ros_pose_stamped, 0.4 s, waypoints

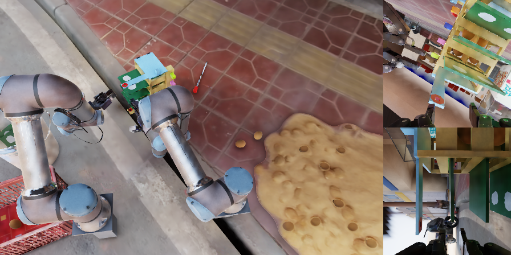R 565 114 361, 90 44 -1, -1 0 -100, 22. L 612 216 394, 53 -82 22, 81 41 -43, 52. Camera -335 -2 1546, 51 -13 -85, -14 -99 6
right_pose: {position: {x: 0.5653, y: 0.1138, z: 0.3609}, orientation: {x: -0.602, y: 0.375, z: -0.373, w: 0.598}}
right_gripper: {position: 0.0220}
left_pose: {position: {x: 0.6118, y: 0.2156, z: 0.3941}, orientation: {x: 0.167, y: 0.602, z: -0.516, w: 0.586}}
left_gripper: {position: 0.0519}

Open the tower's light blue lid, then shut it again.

right_pose: {position: {x: 0.5654, y: 0.1137, z: 0.3610}, orientation: {x: -0.602, y: 0.375, z: -0.373, w: 0.598}}
right_gripper: {position: 0.0219}
left_pose: {position: {x: 0.5958, y: 0.2196, z: 0.4067}, orientation: {x: 0.325, y: 0.522, z: -0.416, w: 0.670}}
left_gripper: {position: 0.0524}
